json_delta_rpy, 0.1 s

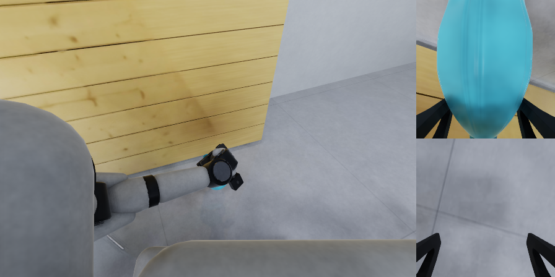R 260 -682 68, 18 -22 -96, -78 -62 0, 89. L 514 53 144, 48 32 -82, -69 71 -13, 65. Base. Camera 64 62 732, 70 -1 -71, -1 -100 0

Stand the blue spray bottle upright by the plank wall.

{"left": {"position": {"x": 4.1, "y": -8.7, "z": -2.3}, "rotation": {"roll": 2.6, "pitch": -2.0, "yaw": -2.6}, "grip": 0.64}}
